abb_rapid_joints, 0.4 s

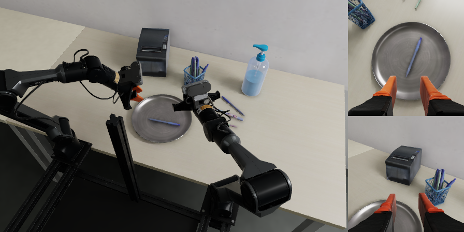R joints 31 60 -27 1 -12 0, 252 -87 269, 75 62 -23, 64 -77 3, 29. L joints -46 65 -51 -1 45 19, 203 88 224, 42 -40 -82, -86 -47 -21, 30. Camera -398 -278 1019, 56 21 -80, 36 -93 0
T_ROB_R: MoveAbsJ [31.3,60.1,-27.3,0.9,-11.5,0.4], vmax, fine, tool0;
T_ROB_R: g_MoveTo 29.5;
T_ROB_L: MoveAbsJ [-46.2,65.3,-51.0,-0.7,45.0,18.6], vmax, fine, tool0;
T_ROB_L: g_MoveTo 29.9;

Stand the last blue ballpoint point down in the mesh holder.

T_ROB_R: MoveAbsJ [37.7,27.5,-11.9,0.5,12.6,-0.4], vmax, fine, tool0;
T_ROB_R: g_MoveTo 30.3;
T_ROB_L: MoveAbsJ [-48.0,104.6,-80.4,-1.5,61.2,31.6], vmax, fine, tool0;
T_ROB_L: g_MoveTo 30.2;
